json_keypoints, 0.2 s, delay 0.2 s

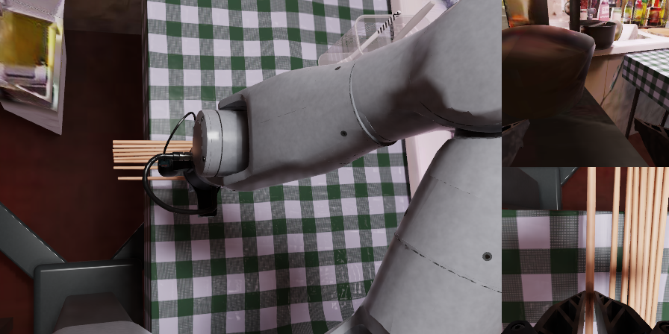R 255 -160 56, -1 0 -100, 100 -2 -1, 5. L 244 398 178, 88 -37 -30, -38 -92 3, 83. Camera 150 14 857, 14 -32 -94, -6 -95 31
{"right": {"points": [256.0, -159.5, 176.2, 242.8, -159.4, 56.3, 267.6, -159.9, 56.1]}, "left": {"points": [139.1, 442.2, 214.7, 224.8, 350.2, 179.9, 263.9, 445.1, 176.6]}}

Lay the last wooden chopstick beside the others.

{"right": {"points": [262.5, -157.3, 158.3, 251.7, -157.4, 38.3, 271.7, -157.8, 38.2]}}
